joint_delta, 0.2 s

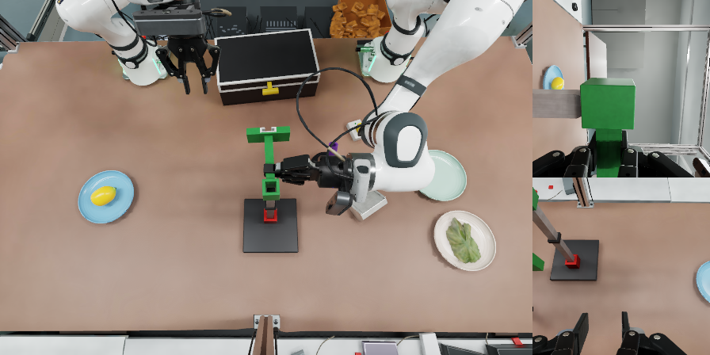R joints 47 -16 2 -121 -25 123 60, 418 -152 432, 49 0 -87, 1 -100 0, 39. L joints -6 32 -23 -94 -92 116 36, 605 18 376, -4 -100 -2, -1 -2 100, 25. Camera 820 19 943, -33 -1 -94, 0 100 -1

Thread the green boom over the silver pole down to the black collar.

R500500500500500500500499 L502500501500499487496475
